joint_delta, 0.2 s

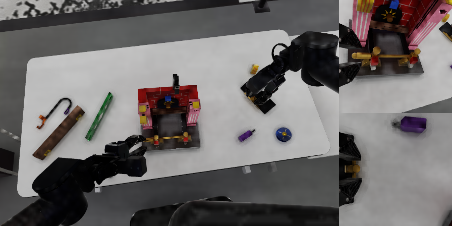R joints -66 -42 96 -47 2 -21 57, 472 -348 54, -7 14 -99, 90 43 0, 31. L joints -16 61 -58 -120 -11 21 -22, 355 116 102, 39 -54 -75, -86 8 -50, 24. Camera 141 58 925, 35 -7 -93, -19 -98 0

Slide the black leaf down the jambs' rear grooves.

R504506501513501494495469 L500500500500500500500501
